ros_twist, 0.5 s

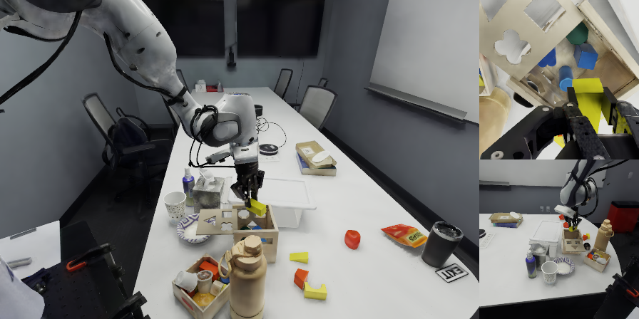R 606 -68 198, 3 -15 -99, 100 6 2, 29. Camera 156 -482 666, 62 64 -46, 72 -69 0

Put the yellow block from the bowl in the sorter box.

twist: {linear: {x: 0.001, y: -0.002, z: -0.002}, angular: {x: 0.00, y: 0.00, z: 0.00}}
gripper: {position: 0.000}
